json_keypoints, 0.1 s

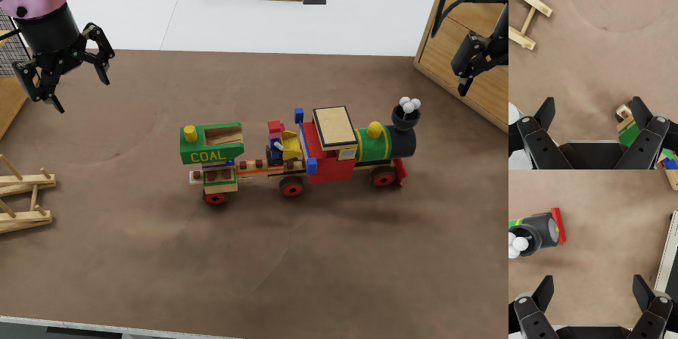R 519 -322 253, 0 0 -100, 5 -100 0, 87. L 479 355 251, 0 0 -100, 80 -61 0, 88. Camera -7 -2 703, 61 9 -79, 9 -100 -4
{"right": {"points": [519.5, -321.9, 372.6, 516.9, -268.4, 252.6, 522.0, -375.5, 252.6]}, "left": {"points": [479.2, 355.0, 371.3, 522.2, 321.9, 251.5, 436.6, 387.1, 251.1]}}

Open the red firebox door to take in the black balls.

{"done": true}
